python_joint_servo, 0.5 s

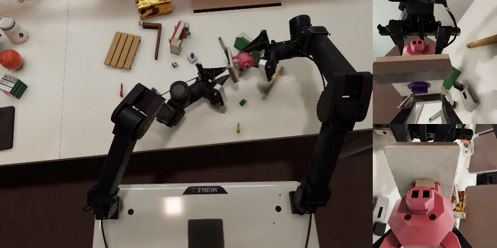R joints 0 127 101 -50 -63 -148, 469 -154 118, 11 89 -45, 36 39 85, 48. L joints -36 137 64 79 24 60, 425 -84 89, 51 -85 8, -40 -32 -86, 31. Camera -36 55 902, 33 0 -95, -3 -100 -1
right.servo_j([-0.006, 2.219, 1.770, -0.868, -1.103, -2.580])
right.gripper.move(0.048)
left.servo_j([-0.621, 2.384, 1.115, 1.381, 0.411, 1.044])
left.gripper.move(0.031)

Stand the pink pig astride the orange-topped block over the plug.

right.servo_j([-0.003, 2.209, 1.748, -0.841, -1.097, -2.557])
right.gripper.move(0.005)
left.servo_j([-0.600, 2.353, 1.059, 1.424, 0.392, 1.046])
